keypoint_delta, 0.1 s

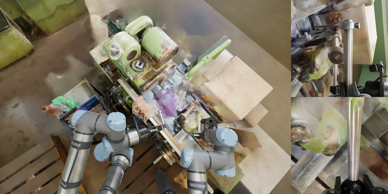R 346 891 -19, 0 100 -1, 100 0 -9, 32. L 97 749 35, 87 41 28, 41 -91 3, 11. Camera 1338, 0 97 26, 100 0 0

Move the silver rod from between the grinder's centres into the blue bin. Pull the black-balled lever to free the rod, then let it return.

R497499500531500499469500504 L500500500496510499505490500
